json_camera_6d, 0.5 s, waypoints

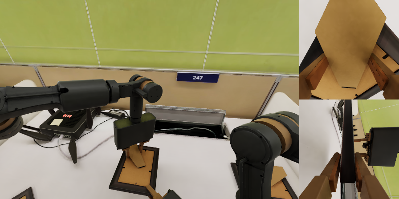R 1 281 431, -65 -36 67, 7 -91 -41, 14. L -59 200 544, -8 89 44, 85 -17 50, 47. Base. Camera 597, -1 -82 -57
{"right": {"position": [0.001, 0.281, 0.431], "rotation": [-0.759, 0.219, -0.613, 0.073, -0.907, -0.415], "gripper": 0.014}, "left": {"position": [-0.059, 0.200, 0.544], "rotation": [-0.518, -0.418, 0.746, 0.851, -0.167, 0.497], "gripper": 0.047}, "base": [0.000, 0.000, 0.000]}

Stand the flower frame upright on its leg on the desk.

{"right": {"position": [0.001, 0.281, 0.431], "rotation": [-0.759, 0.219, -0.613, 0.074, -0.906, -0.416], "gripper": 0.003}, "left": {"position": [-0.052, 0.184, 0.523], "rotation": [-0.450, -0.745, 0.493, 0.861, -0.215, 0.461], "gripper": 0.035}, "base": [0.000, 0.000, -0.001]}
